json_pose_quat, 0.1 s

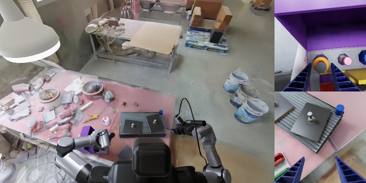R 398 -294 250, 52 39 -76, 60 -80 0, 61. L 301 380 80, 7 49 -87, 99 -14 0, 41. Camera -73 43 1234, 66 -3 -75, -2 -100 2
{"right": {"position": [0.398, -0.294, 0.250], "rotation": [0.111, -0.891, -0.297, -0.327], "gripper": 0.061}, "left": {"position": [0.301, 0.380, 0.080], "rotation": [0.169, -0.728, -0.635, -0.194], "gripper": 0.041}}

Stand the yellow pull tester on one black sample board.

{"right": {"gripper": 0.062}, "left": {"rotation": [0.169, -0.729, -0.635, -0.194], "gripper": 0.044}}
